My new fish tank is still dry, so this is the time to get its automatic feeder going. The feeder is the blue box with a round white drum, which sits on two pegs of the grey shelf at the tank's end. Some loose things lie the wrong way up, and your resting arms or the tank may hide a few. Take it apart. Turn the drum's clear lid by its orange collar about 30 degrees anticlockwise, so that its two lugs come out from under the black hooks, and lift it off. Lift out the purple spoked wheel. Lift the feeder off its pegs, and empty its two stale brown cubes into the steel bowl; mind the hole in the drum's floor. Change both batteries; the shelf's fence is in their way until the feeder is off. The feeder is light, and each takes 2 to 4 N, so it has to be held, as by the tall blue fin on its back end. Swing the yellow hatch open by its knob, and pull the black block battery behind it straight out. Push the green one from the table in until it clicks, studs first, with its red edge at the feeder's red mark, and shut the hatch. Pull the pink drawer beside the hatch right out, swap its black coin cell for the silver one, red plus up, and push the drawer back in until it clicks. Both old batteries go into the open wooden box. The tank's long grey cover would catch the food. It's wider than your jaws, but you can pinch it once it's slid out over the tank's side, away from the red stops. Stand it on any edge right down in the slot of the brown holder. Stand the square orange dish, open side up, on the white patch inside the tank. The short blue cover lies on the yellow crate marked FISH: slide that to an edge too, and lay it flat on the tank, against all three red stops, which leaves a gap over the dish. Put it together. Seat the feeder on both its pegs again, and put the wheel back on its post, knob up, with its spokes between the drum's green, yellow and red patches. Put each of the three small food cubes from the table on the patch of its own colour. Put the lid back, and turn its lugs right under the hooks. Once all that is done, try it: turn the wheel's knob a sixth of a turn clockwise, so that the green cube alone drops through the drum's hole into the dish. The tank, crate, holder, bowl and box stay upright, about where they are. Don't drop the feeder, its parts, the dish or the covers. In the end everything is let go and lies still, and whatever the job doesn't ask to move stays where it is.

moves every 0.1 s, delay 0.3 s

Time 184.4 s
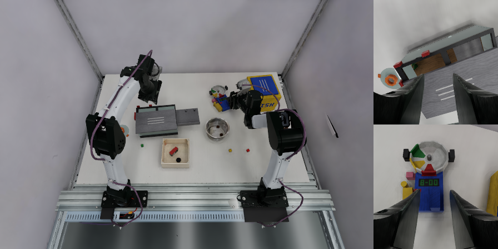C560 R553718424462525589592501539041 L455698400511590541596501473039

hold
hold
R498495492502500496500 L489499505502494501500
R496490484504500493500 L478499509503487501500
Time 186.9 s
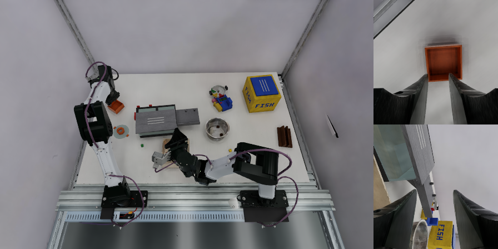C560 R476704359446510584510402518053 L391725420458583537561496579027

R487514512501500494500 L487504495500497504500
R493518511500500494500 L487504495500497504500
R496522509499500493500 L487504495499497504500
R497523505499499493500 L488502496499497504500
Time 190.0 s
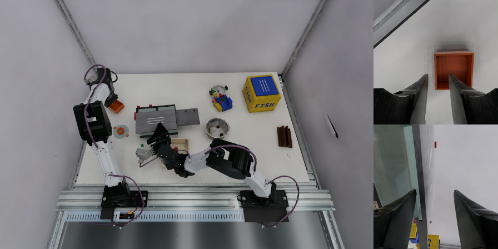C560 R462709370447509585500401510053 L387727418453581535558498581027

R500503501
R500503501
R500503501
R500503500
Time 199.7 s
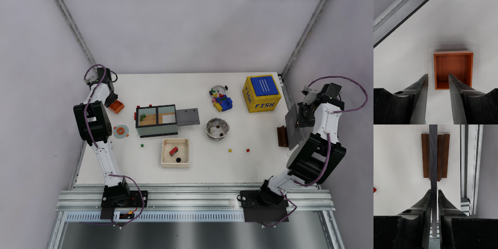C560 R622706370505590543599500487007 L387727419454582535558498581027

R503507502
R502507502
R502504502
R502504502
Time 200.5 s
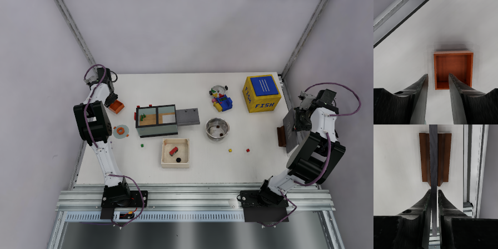C560 R622713370506590543599500487007 L387727419454582535558498581027

R500504500
R500503500
R500503500
R500503500
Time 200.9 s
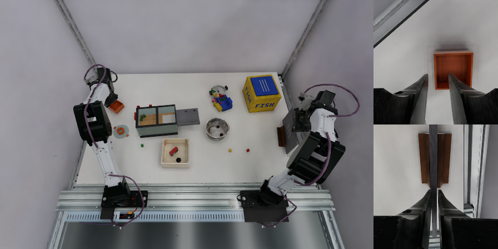C560 R622715370506590543599500487007 L387727419454582535558498581027

R500503500
R500503499
R500503500
R500503499
R499503499
R499503499
R499503499
R499503498
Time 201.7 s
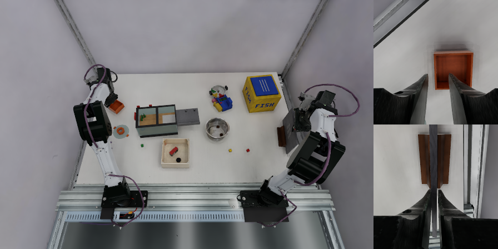C560 R622715370506590544599500486007 L387727419454582535558498581027

R499503498
R499502498498500500523 L499507499499500499500
R499503498498500500523 L499512499498500497500
R499502498498500500521 L499516499497500496500
R500499498 L498514499498500496500
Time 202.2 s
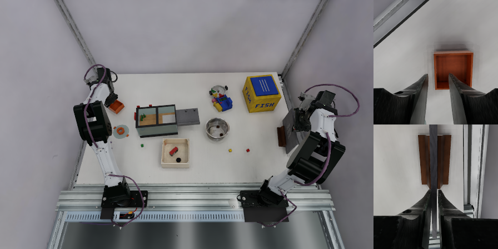C560 R622715370506590544599500486009 L387727419454582535558498581027

R501496499 L497510499498499496500
R501496499 L497507499499499496500
R501496499 L497507500499499496500
R501496499 L498507498498500497500
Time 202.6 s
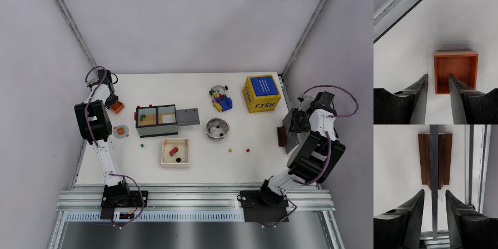C560 R622716370506590543599500486029 L387732418456583533558499581027

R500496499 L498508498498500497500
R500496500 L498507498498500497500
R500496500 L499505498
R500497501 L499503498
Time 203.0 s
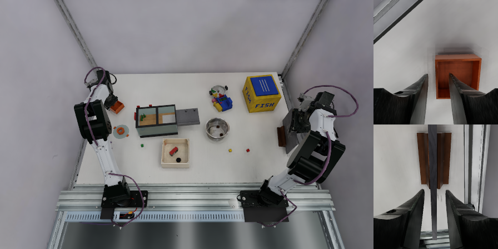C560 R622716370506590542599500485029 L386734419457585531558499582027

L500501498
hold
hold
L500501498
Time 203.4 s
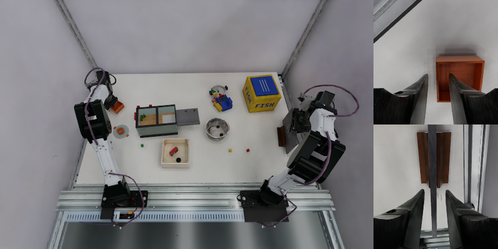C560 R622716370506591542599500485029 L385735419458585531558499582027

L500501498
hold
hold
hold
hold
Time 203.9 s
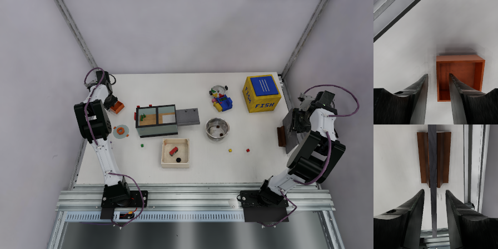C560 R622716370506591542599500485029 L386735418459586530558499582027

R498493495500500501500 L500500501500500500472
R496487490499499501500 L500500500500500500472
R496486488 L500500500500500500484
R496482489
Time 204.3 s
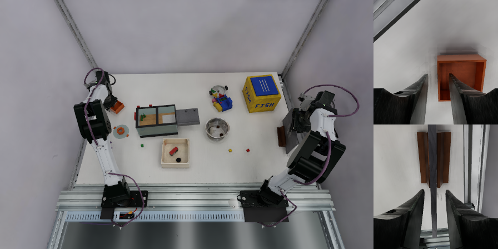C560 R622716370506591542599500485029 L386735418459586530558499582022

R497483490
R498485491
R499489492
R499490492
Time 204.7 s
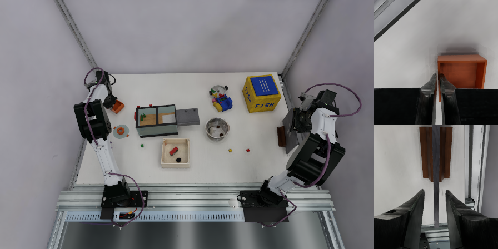C560 R621712368506591541599500486029 L386735418459586530558499582003

R500490493501499500500
R500490494
R501489495
R501490497502499500500
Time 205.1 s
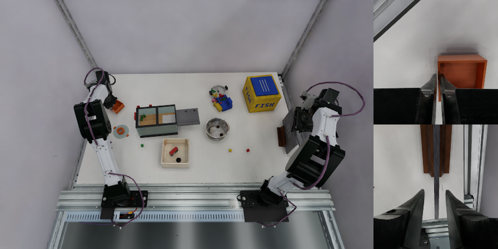C560 R621709366506591541599500486029 L386735418459586530558499582003

R501492498
R500495498
R499496497
R499497498
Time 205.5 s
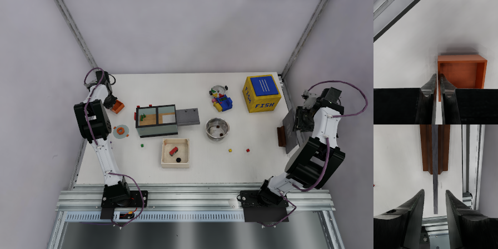C560 R621706366507591541599499485029 L386735418459586530558499582003

R500496498
R500497499
hold
hold
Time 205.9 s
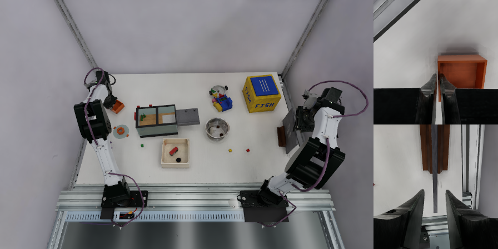C560 R621706365507591541599499486029 L386735418459586530558499582003

hold
hold
hold
hold
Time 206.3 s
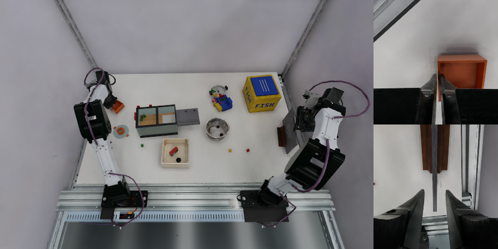C560 R621705365506590543599500486029 L386735418459586530558499582003

R499496512503502499500 L501490497499500500498
R498492525507504498500 L501481493497500500498
R493484548512505497500 L505468491496501500498
R489479568516507496500 L508455490497503500498
R487475583519508495507 L518435490499507501498
R488477589520510496507 L527419488500511503498
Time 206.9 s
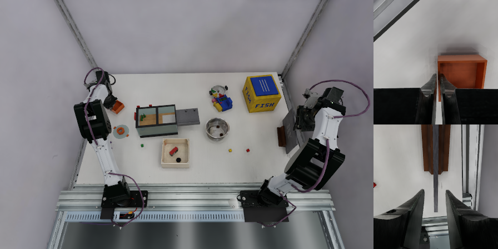C560 R620703368506589546599500486029 L386735416460588527558501582003

R488480589519511497507 L538405488502516504498
R488479590520511497500 L548399490503519505498
R493490585516509497500 L560412487503521505498
R499501578513508498500 L566429483502522505498
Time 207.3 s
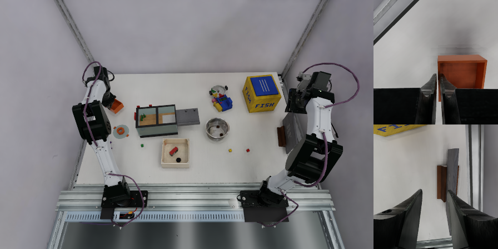C560 R613696389509580559599500486036 L389724413461589525561504579003

R507513562508507499500 L574455476500523506498
R510519548504506500500 L577470474500523506498
R508516535503505499500 L578483471499523507498
R506510529503504499500 L577488471498523507498
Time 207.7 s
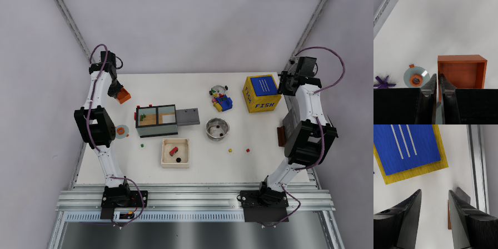C560 R609693412512572568598501483037 L407701412465586537576503566003

R505506523504504498500 L575490472499523507498
R504505521504504499500 L575490473499524507498
R502506517503504499500 L567489475500523506498
R502506515503503499500 L559487478501523506498
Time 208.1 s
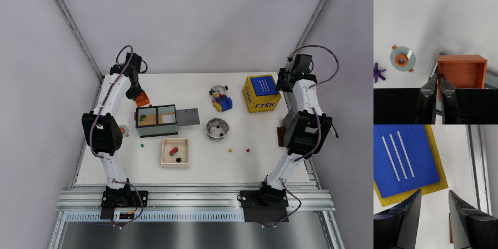C560 R611698420513572568598501481037 L434697405472586543590507544003

R501505513502503499500 L542490484502518505498
R501505512502503499500 L530492489503514504498
R501505512502503499500 L515497494503508503498
R501506511502503499500 L506501498504504503498
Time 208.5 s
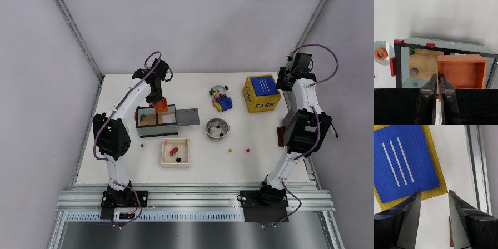C560 R612698421513572569598501480037 L458698398481586546597511520003

R500506510502503499500 L501500500504502502498
R500503507 L501497501505502501498
R500499504 L502491502506502501498
L503488503506502500498
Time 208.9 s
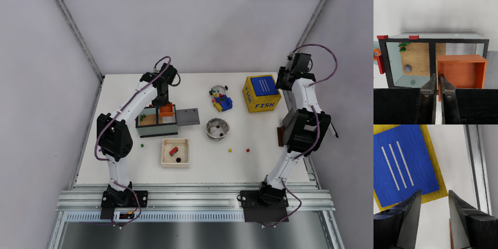C560 R612699423514571569598501479037 L463702395482587545598515511003

L503486503506502500498
R500501498 L503485503506501500498
R500501498 L502485503506501500498
R500501498 L502485502506501500498
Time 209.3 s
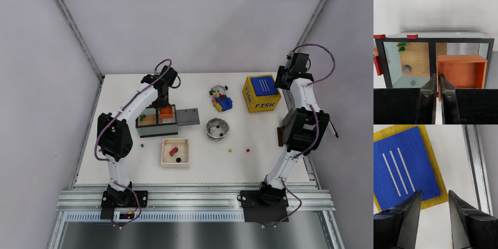C560 R612699425516569570597501477037 L463704394481588545598515511003

R500502498 L502486502506501500498
R500502498 L502490502504501500498
R500502498 L501496501
R500502498 L500503501
R500502498 L500504500
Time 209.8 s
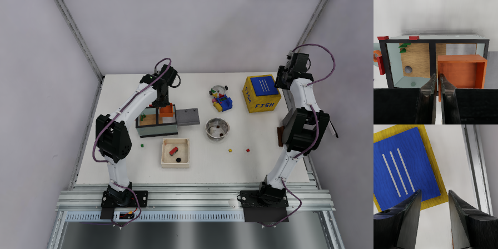C560 R612699425516569570597501477037 L463699395482585550598514511003

R500502498 L500504500
R500501498 L500504500
L500504500
L500504500
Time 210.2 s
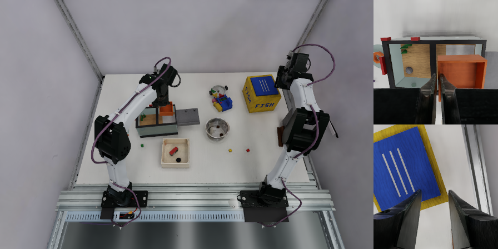C560 R612699425516569570597501477037 L463699395482585550598514511003

L500504500
L500504500
L500504500
L501508501
L501511502500500501498
L502514502
L502516502
L502515503
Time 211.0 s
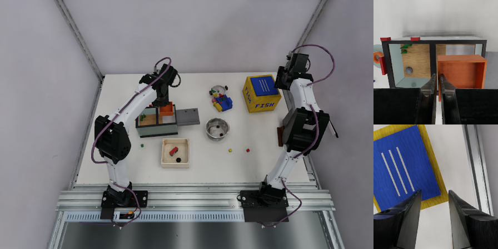C560 R612699425516570570597501477037 L463699395482585550598515511003

L503515504
L503519505
L504523505502500500498
L504526505
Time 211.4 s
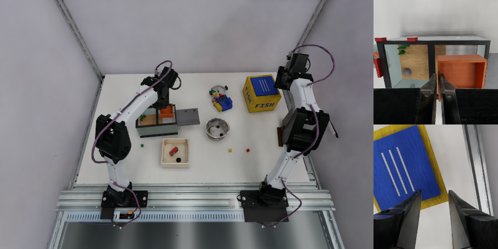C560 R612699425516570570597501477037 L463703395481585549598515511003

L506527504
L508525505502501499498
L508523505
L507519505502500498498
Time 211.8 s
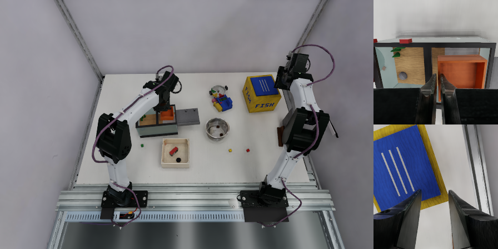C560 R612699425516570570597501477037 L463710395481585549598516510003

L506516504502500496498
L504513503502500495498
L504512502501500494498
L503509502501500493498
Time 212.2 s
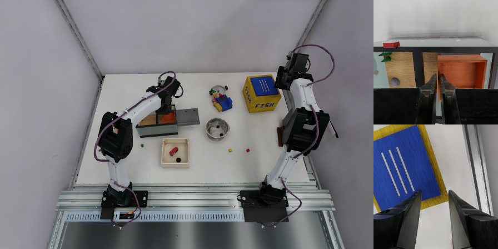C560 R612699425516570570597501477037 L465717396481585550598516510003

L503507502501500492498
L502504501501500493498
L501502500501500494498
L500503499500500495498
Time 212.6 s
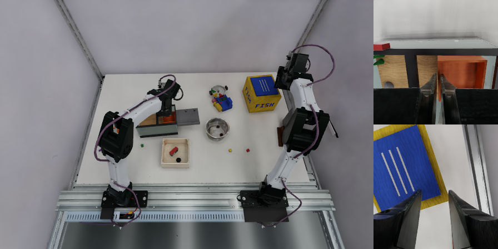C560 R612699425516570570597501477037 L465721395483585550599514509003

L500503500500500496498
L501503499500500496498
L501502499500500496498
L501502499500499497498
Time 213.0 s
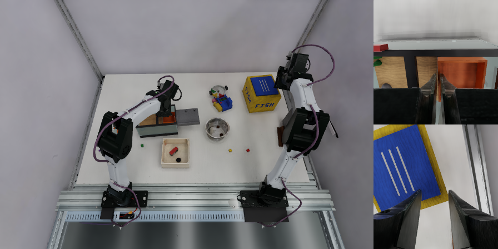C560 R612700425516570570597501477037 L465721395485585550599512509003

L501502499500499497498
L501502499500499497498
L501502499500500497498
hold
